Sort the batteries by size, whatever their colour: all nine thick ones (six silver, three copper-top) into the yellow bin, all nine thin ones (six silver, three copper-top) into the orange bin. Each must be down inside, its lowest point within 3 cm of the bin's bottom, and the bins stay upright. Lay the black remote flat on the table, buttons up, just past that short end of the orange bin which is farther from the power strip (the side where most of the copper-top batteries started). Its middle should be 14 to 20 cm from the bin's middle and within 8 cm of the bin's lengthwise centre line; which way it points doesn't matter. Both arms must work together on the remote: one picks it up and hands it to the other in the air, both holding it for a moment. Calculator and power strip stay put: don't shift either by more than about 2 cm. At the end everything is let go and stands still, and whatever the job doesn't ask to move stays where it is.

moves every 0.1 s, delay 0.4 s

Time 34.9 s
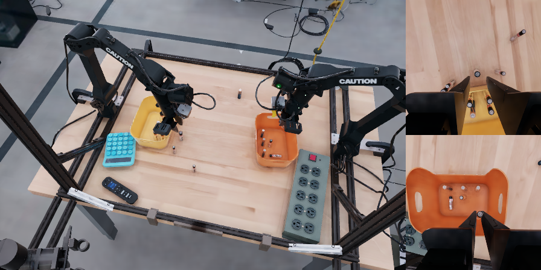C556 R570721414477597503507499600009 L477725413525596491462501408030

R499527500 L503522499
R499535501 L503526499
R499530500 L502521499
R499519500 L501514499
R499509501500500501517 L501507500500500500470
R500505501500500501517 L500504500500500500470
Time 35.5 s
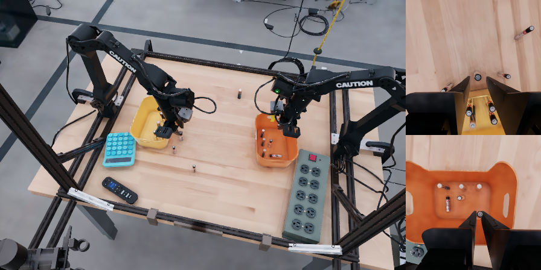C556 R570726414477597503507499600009 L478730413526596491462501408030

R499489500500500500514 L500501500500500500483
R499477499 L499501500500500501488
R488456498500500502500 L499497501500500501488
R479444496500500504500 L499492501500500500488
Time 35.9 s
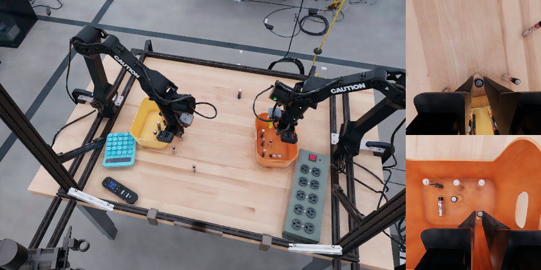C556 R570736414476597503507499600016 L479736412526596491462501408016

R458448492500500508500 L499482501
R443461489500499509500 L498474502
R432478487501499510500 L493467506500499500490
R429489487501499511500 L489465510500498500490
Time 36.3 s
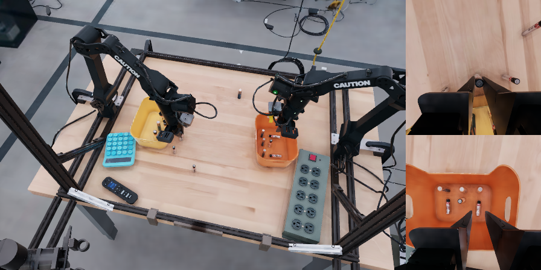C556 R568727414476597502507500600024 L479736412525596490462501408013

R428501487501499512500 L482470516500496501490
R428506488500499512500 L477476521500495501490
R429510487500499511500 L472486525500494500490
R429511487500500511500 L469494528500493500490
